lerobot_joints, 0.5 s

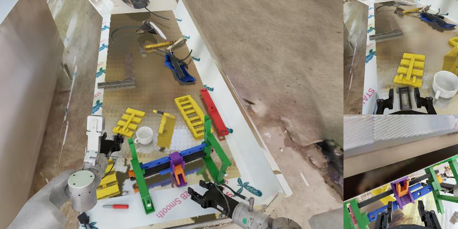R joints 106 51 -143 -134 -77 34 31, 393 -51 57, 73 57 -37, -46 82 34, 47. L joints -66 58 78 -104 -86 15 35, 609 212 84, 92 -15 -37, -19 -98 -6, 39. Camera 121 71 694, 68 -10 -73, -15 -99 0
{"right_j1.pos": 105.7, "right_j2.pos": 50.9, "right_j3.pos": -142.8, "right_j4.pos": -134.2, "right_j5.pos": -76.8, "right_j6.pos": 34.2, "right_j7.pos": 31.2, "right_grip.pos": 67, "left_j1.pos": -66.5, "left_j2.pos": 57.6, "left_j3.pos": 77.9, "left_j4.pos": -103.7, "left_j5.pos": -85.8, "left_j6.pos": 15.0, "left_j7.pos": 35.3, "left_grip.pos": 56}

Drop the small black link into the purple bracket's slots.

{"right_j1.pos": 105.7, "right_j2.pos": 50.9, "right_j3.pos": -142.8, "right_j4.pos": -134.2, "right_j5.pos": -76.8, "right_j6.pos": 34.2, "right_j7.pos": 31.2, "right_grip.pos": 68, "left_j1.pos": -63.0, "left_j2.pos": 55.3, "left_j3.pos": 75.8, "left_j4.pos": -102.0, "left_j5.pos": -91.6, "left_j6.pos": 18.6, "left_j7.pos": 38.7, "left_grip.pos": 57}
